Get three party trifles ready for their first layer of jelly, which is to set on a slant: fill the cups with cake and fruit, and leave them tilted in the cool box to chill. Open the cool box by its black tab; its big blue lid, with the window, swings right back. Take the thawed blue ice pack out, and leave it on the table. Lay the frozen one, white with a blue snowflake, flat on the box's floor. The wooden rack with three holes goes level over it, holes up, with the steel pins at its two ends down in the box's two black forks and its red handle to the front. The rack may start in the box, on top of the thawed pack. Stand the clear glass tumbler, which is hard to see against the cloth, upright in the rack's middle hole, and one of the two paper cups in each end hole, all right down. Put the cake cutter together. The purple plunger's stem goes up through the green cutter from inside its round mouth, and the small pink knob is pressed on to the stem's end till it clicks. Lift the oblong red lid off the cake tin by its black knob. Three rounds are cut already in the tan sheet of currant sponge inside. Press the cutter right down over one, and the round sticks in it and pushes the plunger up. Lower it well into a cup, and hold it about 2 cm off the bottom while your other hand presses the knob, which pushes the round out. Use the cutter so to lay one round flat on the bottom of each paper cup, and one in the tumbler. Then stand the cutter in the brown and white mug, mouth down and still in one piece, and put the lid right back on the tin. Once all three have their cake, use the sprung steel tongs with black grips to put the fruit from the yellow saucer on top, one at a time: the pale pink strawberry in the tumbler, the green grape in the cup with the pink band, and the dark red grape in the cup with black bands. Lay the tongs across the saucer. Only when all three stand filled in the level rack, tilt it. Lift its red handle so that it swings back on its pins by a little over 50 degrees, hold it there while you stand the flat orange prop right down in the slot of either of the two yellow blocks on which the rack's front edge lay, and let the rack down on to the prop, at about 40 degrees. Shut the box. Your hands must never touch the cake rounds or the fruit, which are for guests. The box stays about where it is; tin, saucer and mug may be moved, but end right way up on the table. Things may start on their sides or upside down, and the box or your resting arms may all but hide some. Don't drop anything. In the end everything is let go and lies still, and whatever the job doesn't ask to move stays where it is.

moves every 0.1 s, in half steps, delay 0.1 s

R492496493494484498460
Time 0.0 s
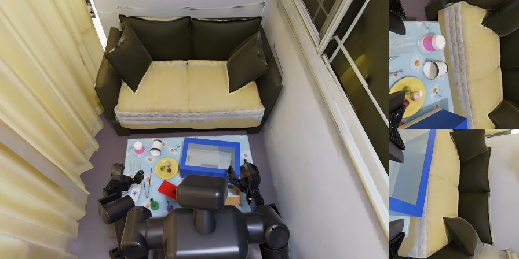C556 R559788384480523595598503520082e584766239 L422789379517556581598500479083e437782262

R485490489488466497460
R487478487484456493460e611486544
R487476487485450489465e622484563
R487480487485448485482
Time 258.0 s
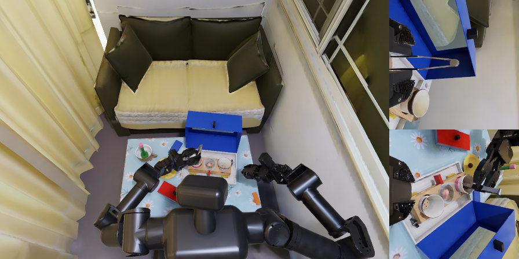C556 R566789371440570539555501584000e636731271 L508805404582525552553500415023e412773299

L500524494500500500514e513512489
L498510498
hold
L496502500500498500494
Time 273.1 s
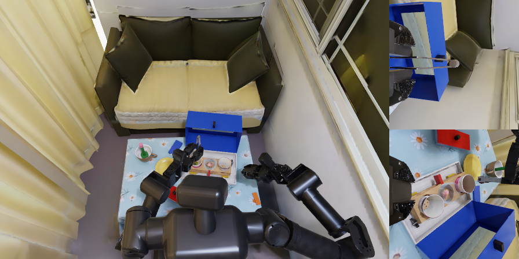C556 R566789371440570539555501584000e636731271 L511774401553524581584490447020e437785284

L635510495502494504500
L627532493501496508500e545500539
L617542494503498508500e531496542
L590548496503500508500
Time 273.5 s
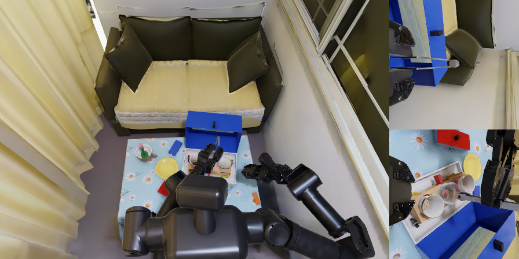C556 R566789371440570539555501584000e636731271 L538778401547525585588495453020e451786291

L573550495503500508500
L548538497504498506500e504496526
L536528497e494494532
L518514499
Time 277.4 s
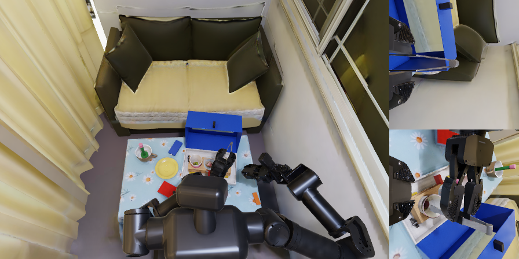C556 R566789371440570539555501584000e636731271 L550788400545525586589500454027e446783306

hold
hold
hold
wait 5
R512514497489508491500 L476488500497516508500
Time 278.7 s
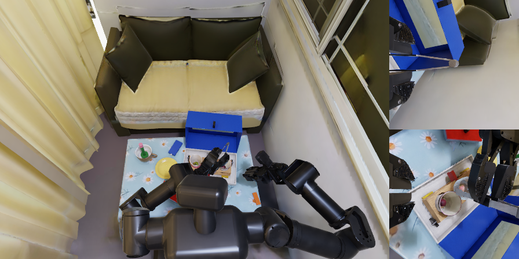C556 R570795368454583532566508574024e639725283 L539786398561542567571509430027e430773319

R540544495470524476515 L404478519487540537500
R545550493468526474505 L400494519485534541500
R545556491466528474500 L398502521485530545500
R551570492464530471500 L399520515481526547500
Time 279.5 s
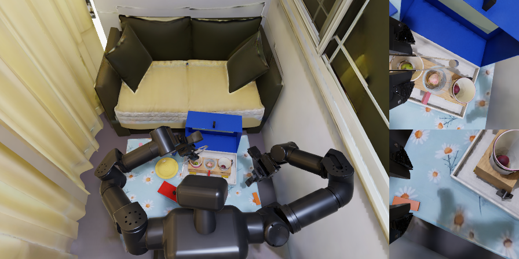C556 R584820362493600493593509536039e627701328 L499796400538590521529510405027e416735345

R547582489468526474500 L391582510474492550500
R537562493475520480500 L397590507475484544500
R530546496483514485500 L401594507477480540500
R516524497492508493500 L411598506482478533500
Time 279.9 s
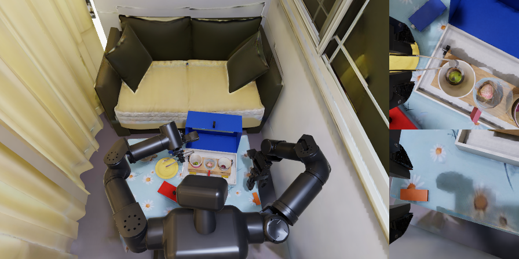C556 R591833360505597475598501521039e615704344 L479814402507600505536502407027e424729351

R508510501 L420600502484476527500
R504502500 L436592498487478519500
R504502502 L450580494489482515500
L466558498493486512500
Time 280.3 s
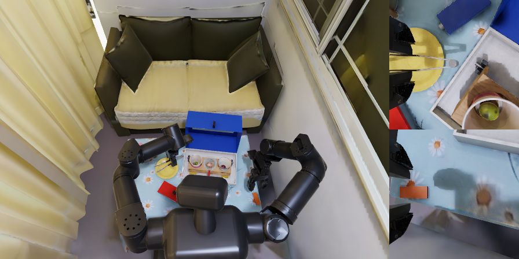C556 R591834360505596474598500520039e613705345 L465831403492600496549500413027e433733353

L474544498495490508500
L488522497e514500503
L496508496e506492504
hold
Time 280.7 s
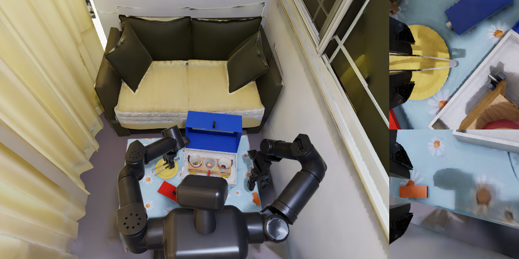C556 R591834360505596474598500520039e613705345 L462837402489599493553500415027e437735353

L500498504
hold
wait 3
L502512502
L504524502500500504500
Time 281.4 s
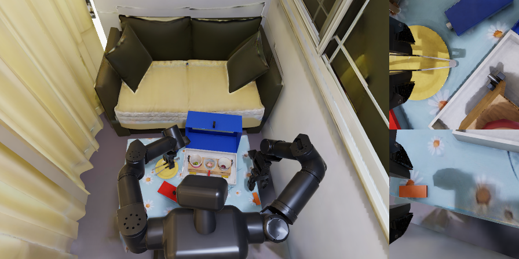C556 R592834361505596474598500520039e613705345 L462837403489599494553501415027e438735353

L502538498
L502544494
L496528494
L498512494
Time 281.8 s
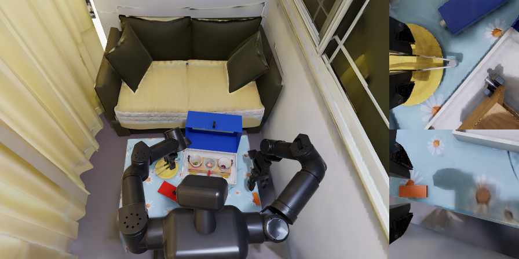C556 R592834361505596474598500520039e613705345 L462843403488599494553501415027e442738353

L500502496
L500502496
L500504496
L500504498
L500502496
L500502496
L500502496
L500504496
L500504496
hold
L500502498
L500502498
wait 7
L500502498498500500522
L500502498498500500522
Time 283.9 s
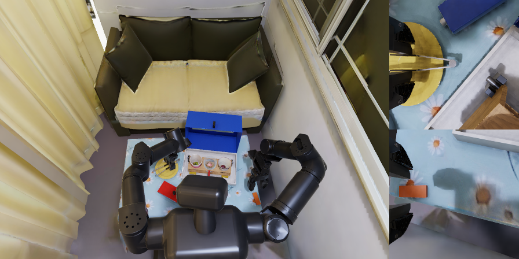C556 R592834361505596474598500520039e613705345 L462844403488599493553501415031e442738353

L500502498500500500517
L500498502502500500507
hold
L502496502
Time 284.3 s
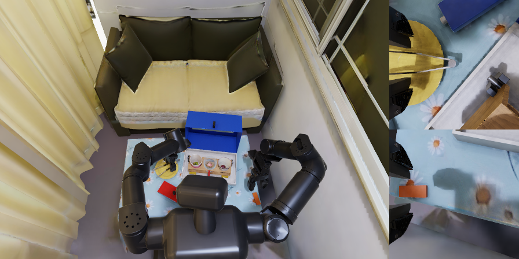C556 R592834361505596474598500520039e613705345 L462844403487599493553501415047e442738353

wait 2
L502474502
L504452504
L507436513
L507434511
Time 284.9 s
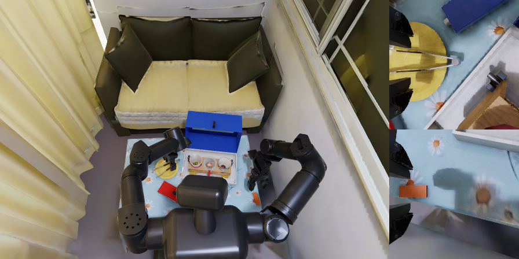C556 R592834361505596474598500520039e613705345 L463839402487599493553500415048e441736354

L505446508
L504460506
L502478504
L502490504
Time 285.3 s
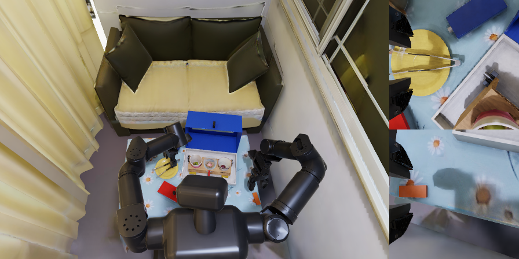C556 R592834361505596474598500520039e613706345 L464830403488599493553501415048e439731355

hold
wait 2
R503520492
R503542484
R504556476498500498500
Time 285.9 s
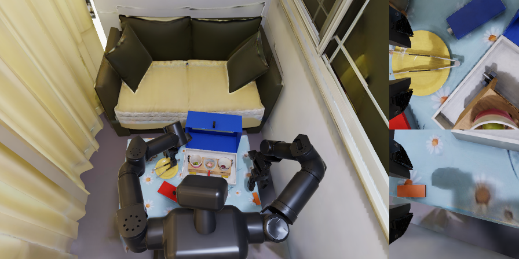C556 R592836360505597475598500520039e612707346 L464829404488599493553501415048e439730355

R504558478
R503548484
R505536488
R502518494500500500470
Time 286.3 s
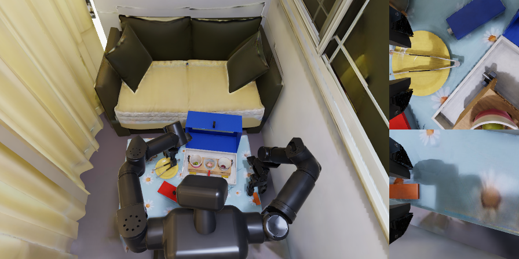C556 R592847356506596474598499520039e611713347 L464829404488599493553501415048e439730355

R500506498500500500470
R500500500500500500477
R496496500500500502486
R496496498498500502486
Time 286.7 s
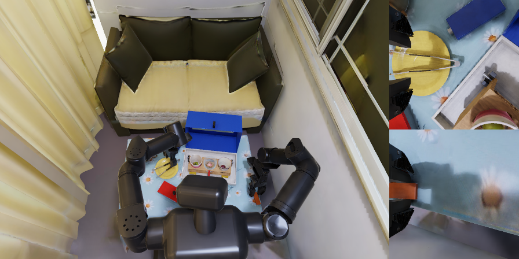C556 R593848356506596474598499520025e610714347 L464829404488599493553501415048e439730355

R498496498500500500486
hold
hold
R496496496
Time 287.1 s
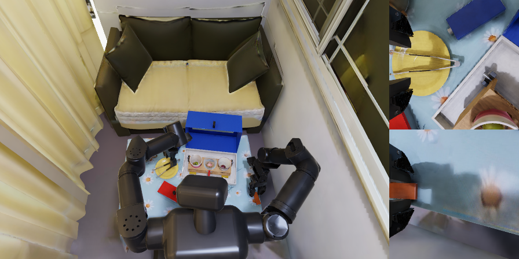C556 R593848357506596474598499521025e611714347 L464829404488599493553501415048e439730355

R496496496
R498498498
hold
hold
R498472498 L515488493510510495486
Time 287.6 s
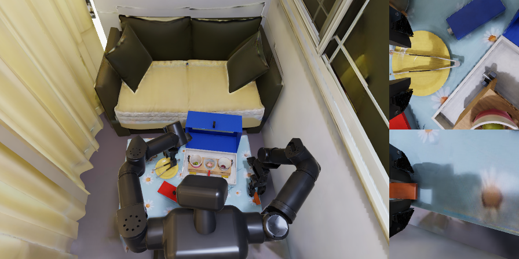C556 R593847356506596474598499521025e611713347 L464829404488599493553501415048e437730354

R498444498 L531476484521520489486
R489434509514502501490 L544470473525524484488
R479440515530504502490 L548470471527526484495
R467452514542506505490 L552472470532524478500e423522458
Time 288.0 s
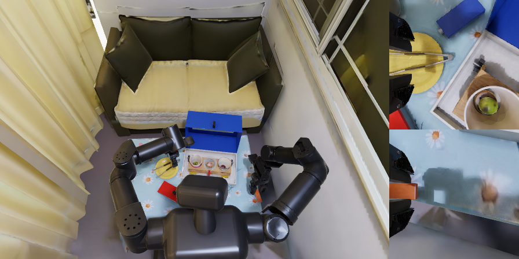C556 R592837358507599484598496518025e619707338 L470823401495599513540514409035e424733349

R459462515550506506490 L556474468534522474500e421522450
R453464515554508508490 L557478464536518470500
R449464514556508508490 L563480460541516465500
R451466515556510508490 L563488454539510461500
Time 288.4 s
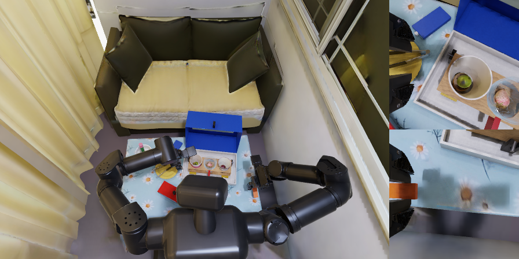C556 R587830364505597523599492510025e633708319 L483817396519590540532533411034e409740337

R451470513554510508490 L561494456539504459500
R458478505546508505490 L559502456535496458500
R464486497540506505490 L555510454531492458500
R468492498536506505490 L554518452527488458500
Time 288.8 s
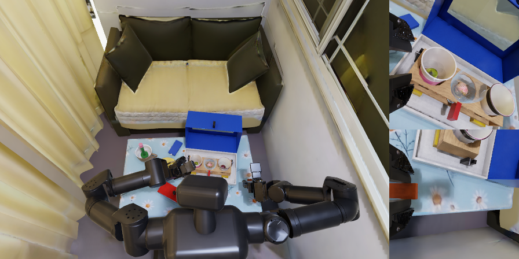C556 R579823370505581558600492502025e637716310 L495814391542565564545546423034e399749320

R470496496534506504490 L552522451525482458500
R472498500538506503490 L551530453521476455500
R479500507540508501490 L553536454519474455500
R477504506540508503490 L553542454515470457500
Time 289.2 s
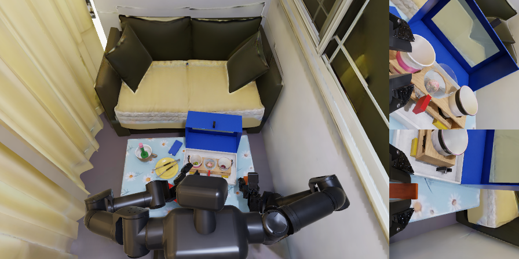C556 R573820372507561579600495495025e631726320 L506816385546536581570541442034e402761307

R477504512542508503490 L553544456511466457500
R481506511538508501490 L551546457507464456500e599590433
R483504511532506500490e487584455 L549548459505462458500e615582430
R489502511526506500490 L542550467503462464500
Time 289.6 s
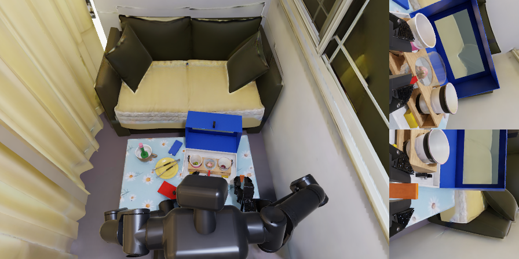C556 R568819375509537592600499491025e623742323 L516823379532515594592520466034e419777297

R497502512524508500490 L540548471500464466500
R499502508514506501490 L530538478498470474500
R504506502 L523532482497478482500
Re506506478 L509518493499488492500
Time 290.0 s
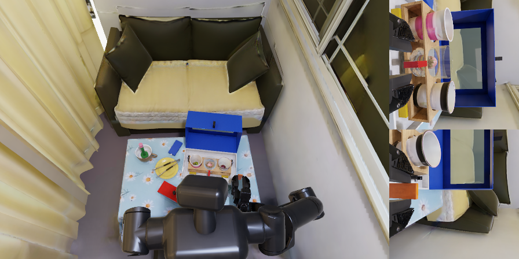C556 R567819376512528595599501487025e623751315 L523829375514510598599501485034e438785289

Re505504480 L502510496
R506500498 L494502502
L496502500
hold
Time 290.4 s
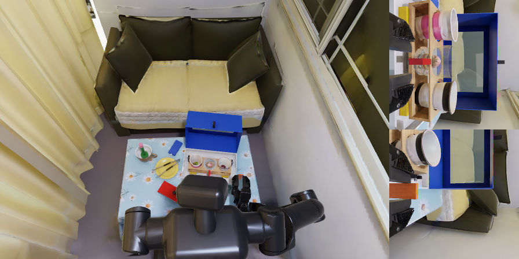C556 R567819376512528595599501487025e623752313 L523831374513511599599500487034e443786289

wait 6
L501502520
L503504538
L504500554
L506500557502498498500
L505500546
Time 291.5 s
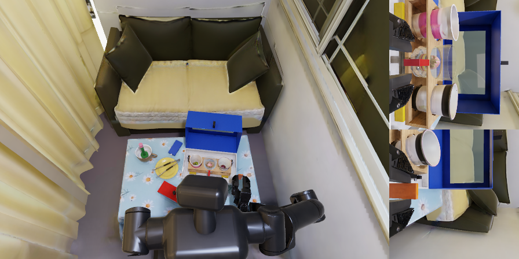C556 R567819376512528595599501487025e623752313 L524832381513511599599500487034e445786291

L503500536
L501500520500500500465
L499498510500500500465
L502498502500500500474
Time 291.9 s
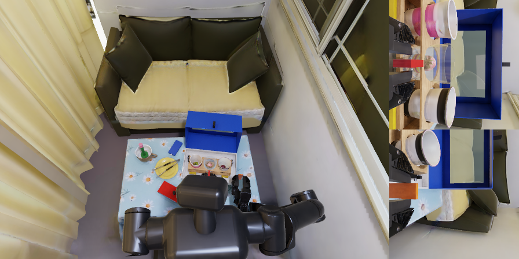C556 R567819376512528595599501487025e623752313 L525832386512511599599499488012e447786294

L502498502500500500489
L500498502500500500488
L500498502502500500488
hold
hold
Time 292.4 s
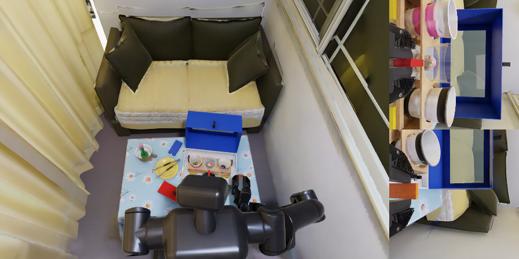C556 R567819376512528595599501487025e623752313 L524832386512511599599499488012e447786294

L500498502
L500498502
L500498502
L500498502
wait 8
L502488506486500501490
L501476510474500504490
L501470514468500504490
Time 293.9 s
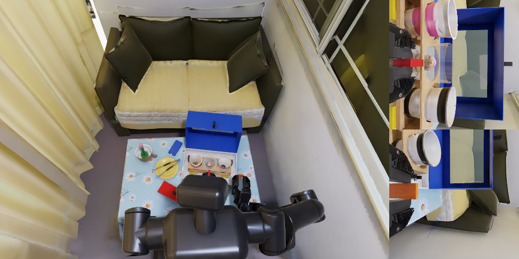C556 R567819376512528595599501487025e624752312 L525830387512520597599500488012e444785295

Re506506474 L501468516468500504490
Re508506468 L501470518468500502490
L501470520468500502490
L500470522468500504490
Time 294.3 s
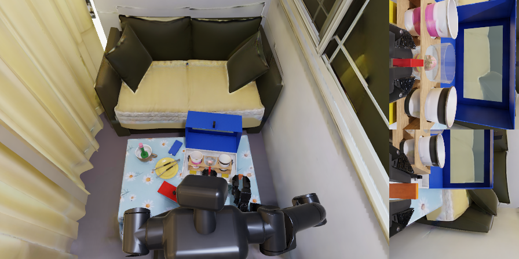C556 R568819376512528595599501487025e625752309 L525825390511542590599500488012e439784300

L502472524468500504490
Re504504478 L502474528468500504490
Re504506474 L502476528468500504490
L500478530468500504490
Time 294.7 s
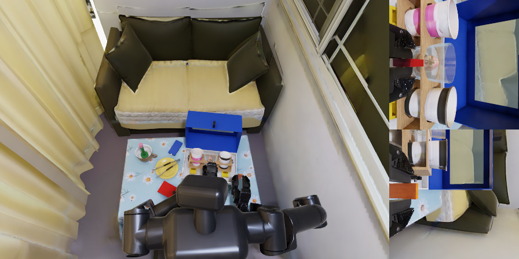C556 R567819376512528595599501487025e625753307 L526820394509563577599500488012e443781309

L500480530468500504490
R477504510 L502482532468500504490
R454508521500500498490 L502484532468498504490
R440510530e464544503 L502488532468498504490e529454574
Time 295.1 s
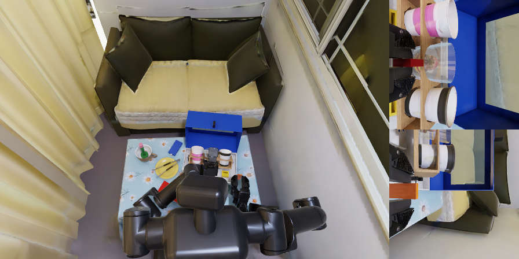C556 R562820377512528595599501488025e623756306 L527816400507579561599500488012e450776321

R446512532502500496490e464544497 L500492530472500502490e517448575
R467512520 L498496522482500503490
R477512520 L497502508492500501490
R478512523 L498504502
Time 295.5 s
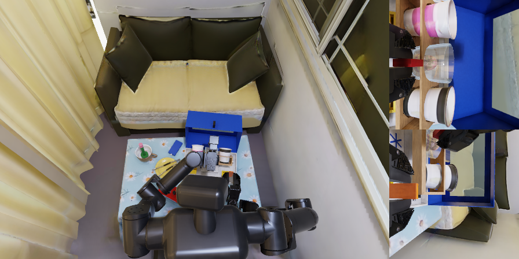C556 R554822382512527595599500488025e617762307 L527815404506587549599500488012e453769331

R474508524e476526492 L496504500e477484520
R481506521e481524487 L496506498e470478526
R495510516 L496506498
R501510516 L496506498
